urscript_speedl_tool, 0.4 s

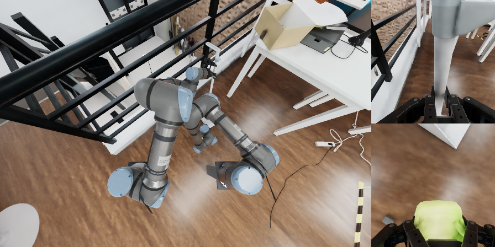R 165 1240 281, 0 100 0, 87 0 -50, 71. L 230 708 676, 64 56 53, 70 -14 -70, 21. Camera 1322, 0 94 33, 100 0 0

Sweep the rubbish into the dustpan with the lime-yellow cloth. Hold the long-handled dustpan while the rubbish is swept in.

speedl(in_tool([-0.093, 0.023, -0.015, -0.02, 0.01, 0.45]), a=5) # right
rq_move(77) # right
speedl(in_tool([0.000, 0.000, 0.000, 0.00, 0.00, 0.00]), a=5) # left
rq_move(254) # left
